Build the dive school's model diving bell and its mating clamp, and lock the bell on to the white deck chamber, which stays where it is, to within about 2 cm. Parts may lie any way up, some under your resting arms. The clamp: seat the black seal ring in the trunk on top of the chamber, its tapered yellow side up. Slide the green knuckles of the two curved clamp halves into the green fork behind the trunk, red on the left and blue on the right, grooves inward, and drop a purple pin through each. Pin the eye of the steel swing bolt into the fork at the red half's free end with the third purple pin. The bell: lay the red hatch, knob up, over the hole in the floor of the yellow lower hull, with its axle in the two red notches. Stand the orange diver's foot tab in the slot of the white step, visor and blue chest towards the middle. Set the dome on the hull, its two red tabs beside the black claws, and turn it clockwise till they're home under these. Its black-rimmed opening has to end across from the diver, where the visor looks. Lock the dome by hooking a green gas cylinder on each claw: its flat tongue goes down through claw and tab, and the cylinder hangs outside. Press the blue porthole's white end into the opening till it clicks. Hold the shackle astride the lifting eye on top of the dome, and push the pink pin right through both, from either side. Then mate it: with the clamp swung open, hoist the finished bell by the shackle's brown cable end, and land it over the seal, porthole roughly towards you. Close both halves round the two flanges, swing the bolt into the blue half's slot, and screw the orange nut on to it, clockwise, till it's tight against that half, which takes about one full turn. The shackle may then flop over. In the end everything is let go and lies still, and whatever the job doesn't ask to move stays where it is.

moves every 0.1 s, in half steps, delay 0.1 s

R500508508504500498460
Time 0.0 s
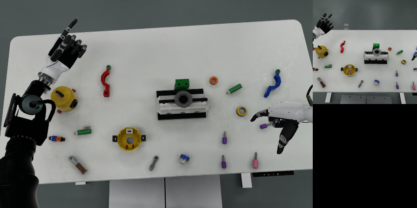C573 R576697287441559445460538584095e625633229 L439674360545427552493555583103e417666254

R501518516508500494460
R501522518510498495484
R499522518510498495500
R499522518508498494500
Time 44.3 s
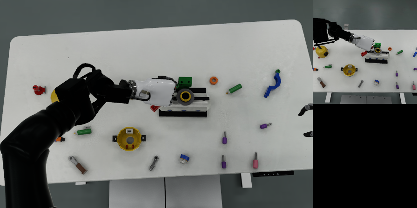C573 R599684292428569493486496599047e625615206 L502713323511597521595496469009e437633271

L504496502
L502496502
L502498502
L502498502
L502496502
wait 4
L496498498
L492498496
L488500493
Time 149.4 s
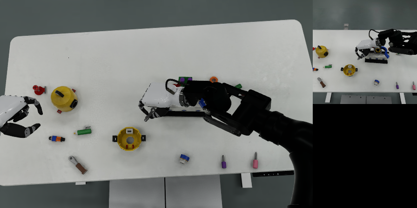C573 R493712305462576448418499558008e580642270 L419684295565576499511491599024e386622206

R502506504
R502506502
R502508502
R502508502
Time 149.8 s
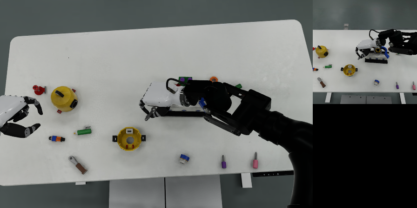C573 R493713306462576448419499558008e579643270 L419684295565576499511491599024e386622206

R502508504
R502508504
R502506500
R500504498
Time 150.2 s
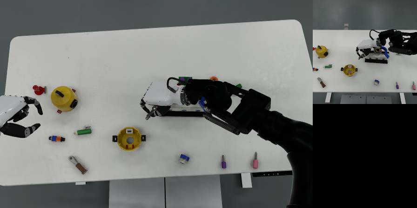C573 R494714307462576448419499558008e579644270 L419684295565576499511491599024e386622206

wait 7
R502500502
R504500504
R504500504
R506500504
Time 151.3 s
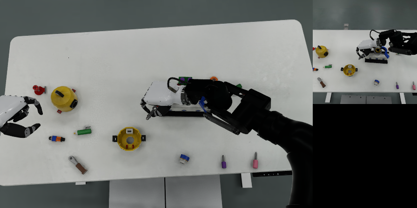C573 R494714307462576448419499558008e579644270 L419684295565576499511491599024e386622206

R504500504
R506500506
R506500506
R506500506
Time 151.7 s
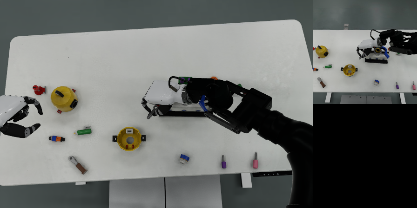C573 R495714308462576448418499558008e579644270 L419684295565576499511491599024e386622206

R506500504
hold
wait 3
R504500502
R504500504
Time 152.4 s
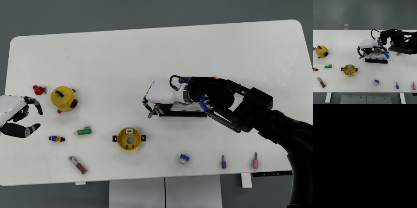C573 R496714308462576448418499558008e579644270 L419684295565576499511491599024e386622206

R506500506
R506500506
R506500506
R506500506
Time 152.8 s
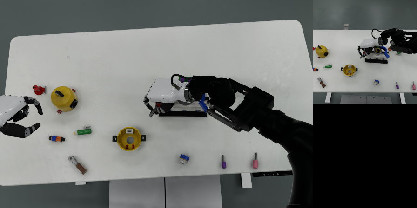C573 R497714309462576448418499558008e579644270 L419684295565576499511491599024e386622206

R506500506
R506500504
R504502504
R502502502
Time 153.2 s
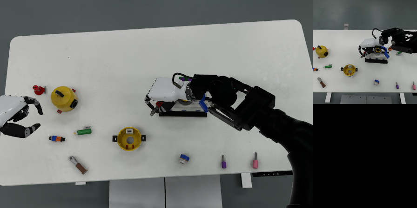C573 R498714310462576448418499558008e579644270 L419684295565576499511491599024e386622206

hold
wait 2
R500500500498500498522
R500500500498500498522
R498500498500500500513
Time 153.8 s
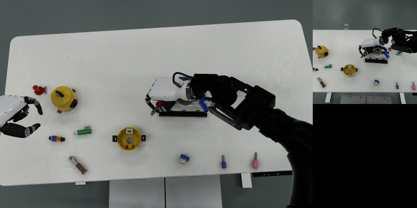C573 R498714310462576448419499558013e579644270 L419684295565576499511491599024e386622206

R498496500500500500505
hold
hold
hold
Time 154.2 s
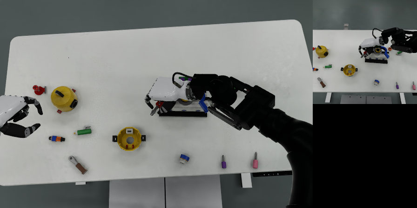C573 R498714310463576448419500558019e579644270 L419684295565576499511491599024e386622206

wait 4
R504492506
R509482513
R511476519
R513476519
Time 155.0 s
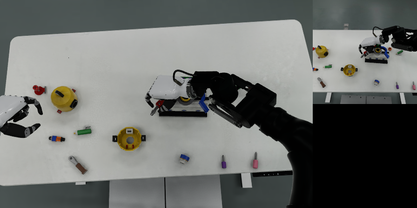C573 R498712311463576447418500558019e579642270 L419684295565576499511491599024e386622206

R509486513
R514486503502498500500
R520484495504496500500
R524482493504496498500
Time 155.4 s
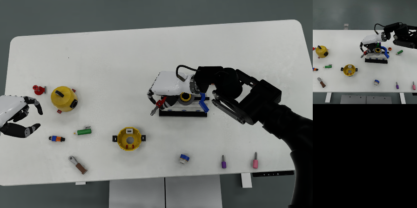C573 R500708312463576447418499557019e580640270 L419684295565576499511491599024e386622206

R526482496504496498500
R526482496504496498500
R524480493504496498500
R516486497
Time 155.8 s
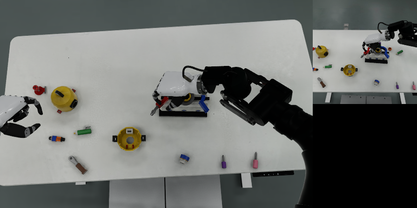C573 R505704310466578448416499554019e585637269 L419684295565576499511491599024e386622206

R518492493504496498500
R523494485504494498500
R525492485504494498500
R527490486504494498500
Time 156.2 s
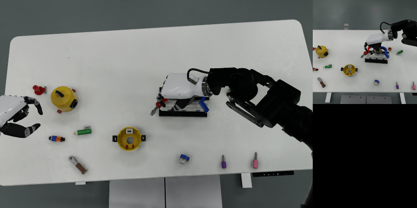C573 R509703308469580448414498550019e589634268 L419684295565576499511491599024e386622206

R525490485504494498500
R527490486504494498500
R527492486504494498500
R523492489504494500500
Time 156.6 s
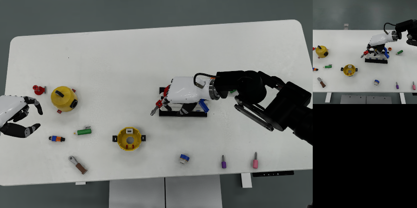C573 R513701304472581449411498546019e593632266 L419684295565576499511491599024e386622206

R521496487504494500500
R525498485504494498500
R527500484504494498500
R527498484504494498500
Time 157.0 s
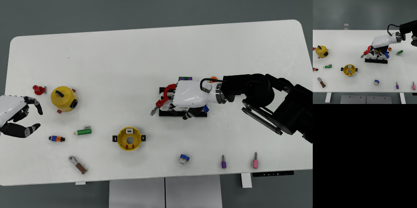C573 R517700301474582449409498542019e597630264 L419684295565576499511491599024e386622206

R525500481504494498500
R525498483506494498500
R527498484504494498500
R523498487504494498500
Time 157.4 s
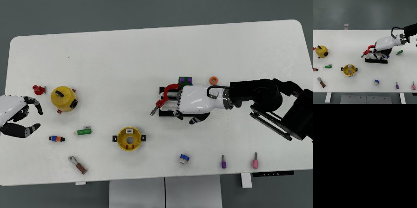C573 R522700297478584451407497537019e601629261 L419684295565576499511491599024e386622206

R523500487504494498500
R523500483504494500500
R525500483504494500500
R527500482504494498500
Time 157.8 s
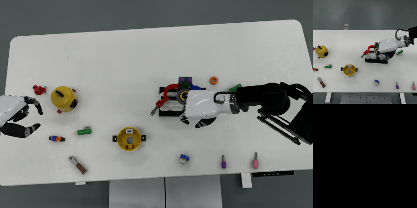C573 R526700294481586452406497533019e604627259 L419684295565576499511491599024e386622206

R527502482504494498500
R527500484504494498500
R525500483504494498500
R523500485504494498500
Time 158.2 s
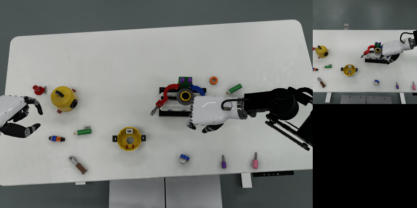C573 R531700290485587454404497527019e608626255 L419684295565576499511491599024e386622206

R523502485504494498500
R523502483504494500500e509482487
R525502481502494500500e509482487
R523496487506494498500
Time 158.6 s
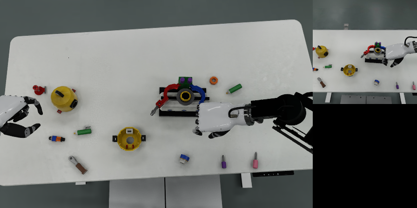C573 R536700286487588455403497523019e610624252 L419684295565576499511491599024e386622206

R525502485506494498500
R523502483504494498500
R525504481502494498500
R521504485502494500500
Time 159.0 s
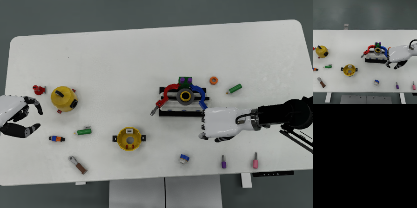C573 R540701283490590457402498518019e612622250 L419684295565576499511491599024e386622206

R519510487504496500500
R519520487502496498500e502490494
R517522487502496498500e498490498
R512516493506496500500
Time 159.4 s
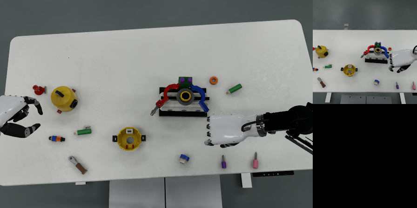C573 R544704280493591458401499514019e614622248 L419684295565576499511491599024e386622206

R515518489504496500500
R517522487502496500500
R517522487502496500500
R515520489
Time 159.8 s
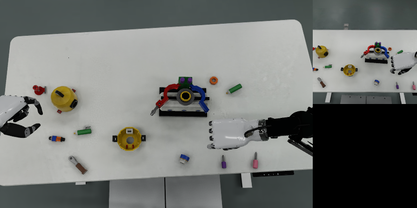C573 R547708278495592461401499510019e614622247 L419684295565576499511491599024e386622206

R511522491500498500500e494494506
R511526491502496498500e491494510
R506520498504496498500
R508524494502498500500
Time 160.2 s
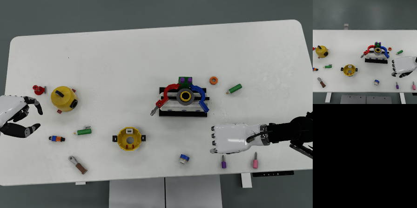C573 R549712276496592461400499509019e614622248 L419684295565576499511491599024e386622206

R511528491502498500500
R511528491
R509526490500498500500e493504510
R508524492e491502511
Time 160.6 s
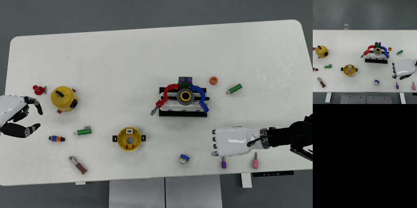C573 R551717275497593462400500507019e614623248 L419684295565576499511491599024e386622206

R502512498
R502512498502498500500
R504516494
R506516494500498500500
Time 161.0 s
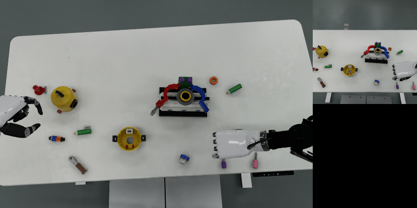C573 R552721274497593463400499506020e613624249 L419684295565576499511491599024e386622206

R506516494
R504514494
R504514494500498500500
R504512496
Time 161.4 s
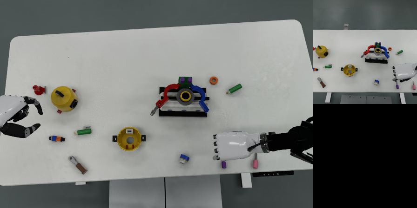C573 R553723273498593463400499504020e613626250 L419684295565576499511491599024e386622206

R502510496
R502510496
R502510496
R504510496
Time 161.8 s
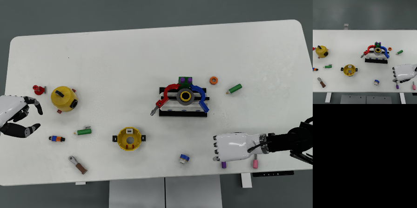C573 R553725273498593463400500504020e613627250 L419684295565576499511491599024e386622206

R504508496502500500500
R502508496
R502506494
R502508494500498500500
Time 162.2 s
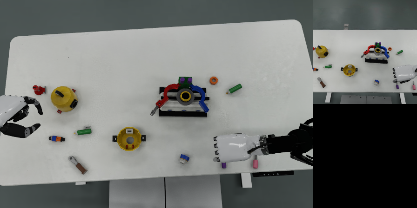C573 R554726273498593464400500504020e613627250 L419684295565576499511491599024e386622206

R502508496
R502508496
R504508496
R504508496
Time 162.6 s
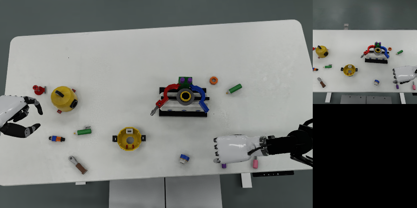C573 R554727272499593464400500503020e613628250 L419684295565576499511491599024e386622206

R502506498
R500504498
hold
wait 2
R502510496500500500516
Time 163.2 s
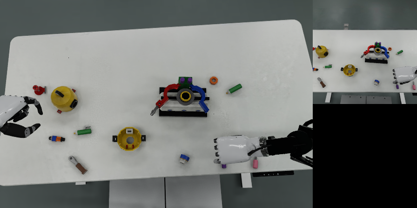C573 R554728272499593464400500503020e613628251 L419684295565576499511491599024e386622206

R502516494500500500516
R502516492500500500510
R500514494
R500514494
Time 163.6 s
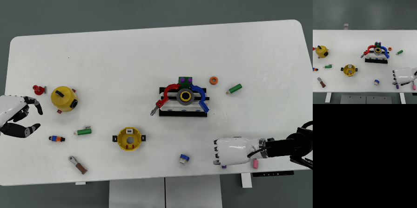C573 R555730271499594465400500503032e613630251 L419684295565576499511491599024e386622206

R500512494
R502510494
R502510496
R500510496
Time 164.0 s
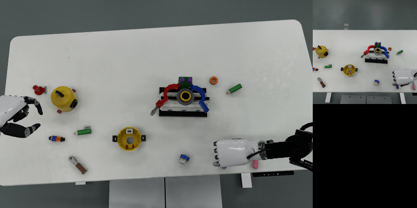C573 R555733270499594465400500503032e612631251 L419684295565576499511491599024e386622206

R500508496500498498500
R500506496
R500506498
R500506498
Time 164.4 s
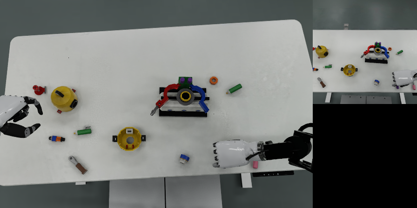C573 R555734269500594465400500502032e612632251 L419684295565576499511491599024e386622206

R502508496e506512494
R500508496e506512492
R504510492
R504508494
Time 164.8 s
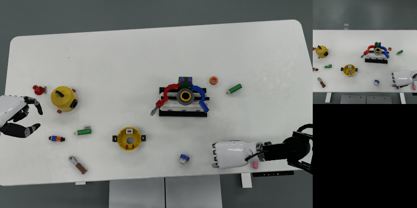C573 R555735269500594465400500502032e613634251 L419684295565576499511491599024e386622206

R502508498
R500508498
R500506498
R500504498
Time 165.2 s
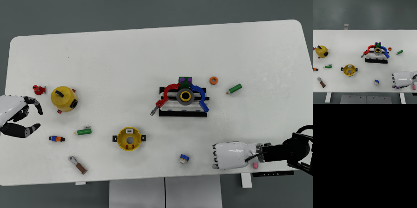C573 R555737268500594465400501502032e613635251 L419684295565576499511491599024e386622206

hold
hold
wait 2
R500500500500500500465
R500500500500500500465
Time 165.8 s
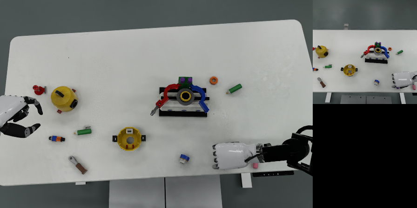C573 R555737268500594465400501502023e613635251 L419684295565576499511491599024e386622206

R500500500500500500490
R500500500500500500492
R500500500500500500492
R500500500500500500492
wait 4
R500488500
R500476500
R500476502
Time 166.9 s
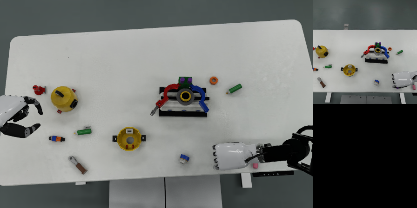C573 R555736268500594465400500502013e613634251 L419684295565576499511491599024e386622206

R502476502
R502472502
R502468502
R500472504
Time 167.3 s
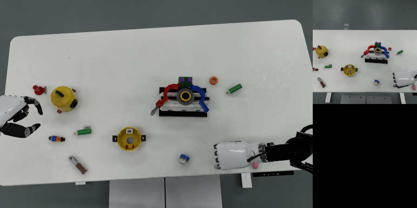C573 R555730268500593464400500502013e614630249 L419684295565576499511491599024e386622206

R500484504
R500492502
R502498500
hold
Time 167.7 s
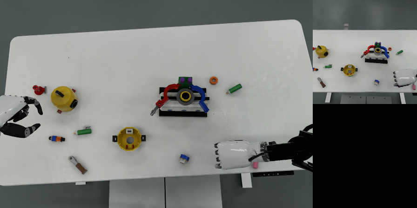C573 R555728268500594465400500502013e615629248 L419684295565576499511491599024e386622206

hold
hold
R494490506498504504492 L510496501502504500512
R485480509496506508492 L522492501506508502512
R485478513496506508492 L530488502510510505507
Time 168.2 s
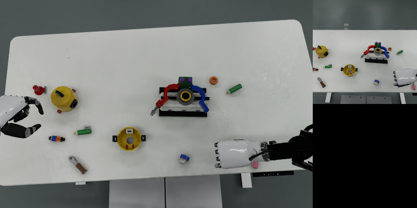C573 R554726269496593463400498504013e615628248 L421684295564577499513490599031e386622206

R485478513496506508492 L530488502510508505500
R485478515498506508492 L528488502508508504500
R485478515498506508492 L528488504508508504500
R487482511498506506492 L524488503508508502500
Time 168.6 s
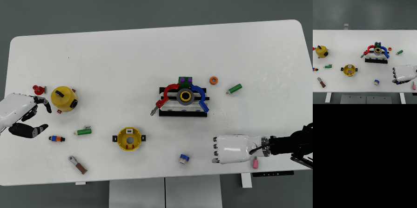C573 R550722271489591460401492509013e615628248 L427682296562579500519485597031e386622206

R487482511498506506492 L526488502508508502500
R485480511496506508492 L528488504510508505500
R485478513496506508492 L530488504510508505500
R485478513496506506492 L530488502508508504500
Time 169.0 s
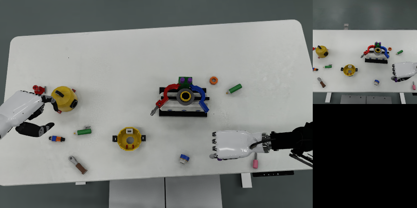C573 R547718274483589458402487514013e615627248 L432680296560580501525480595031e386622207

R485478513496506506492 L530488502508510504500
R485480513496506508492 L530488504510510505500
R487484509498506506492 L526488504508508504500
R487484509498506506492 L526488502508508504500
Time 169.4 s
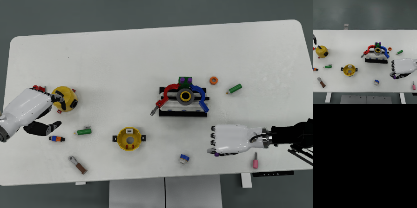C573 R545714276477587457403483519013e615627248 L437678296557582502531476592031e386621208

R485478511496506508492 L528488502508508504500
R485478513496506508492 L528488502508508504500
R485480513496506508492 L528488504510510505500
R485480511496506508492 L530488504510510503500
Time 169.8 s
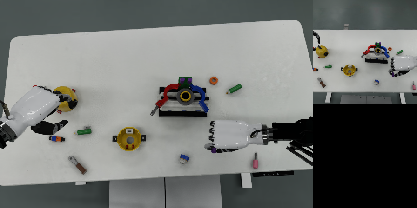C573 R542710278470584455405479523013e615627248 L442676297555583503536473589031e386621209

R485480511496506506492 L530488502508508502500
R485482509496506506492 L526490502508508504500
R485482509496506506492 L526490502508508504500
R485482509496506508492 L528488502508508504500
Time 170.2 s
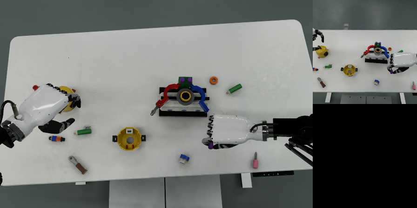C573 R539705280463581454408475529013e614627248 L448674297553585505542469585031e386620212

R483478509496506508492 L530488502510510505500
R483480511496506508492 L530488502510510505500
R483480509496506508492 L530488502508508504500
R485480511496506508492 L530488502508508504500
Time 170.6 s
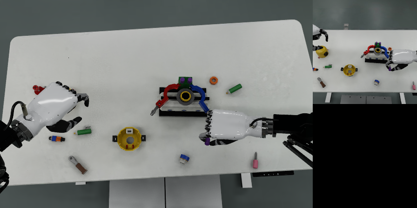C573 R536701282457577454411471534013e614627248 L453672297551586507547465581031e387619214

R487482509496506506492 L528490502508508504500
R485484509496506506492 L526490502508508502500
R483480509496506506492 L528488502508510502500
R483478509496506508492 L530488502510510505500
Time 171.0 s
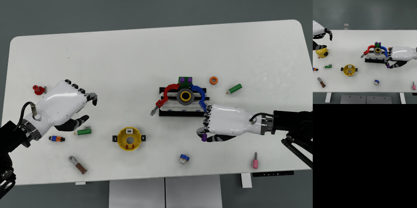C573 R533697284451574453414467539013e614627248 L458670298549587508552463577031e387618217

R483478511496506508492 L530488502510510505500
R483480511496506508492 L530488502508508504500
R483480511496506508492 L530488502508508504500
R485484509496506506492 L528488500508508504500
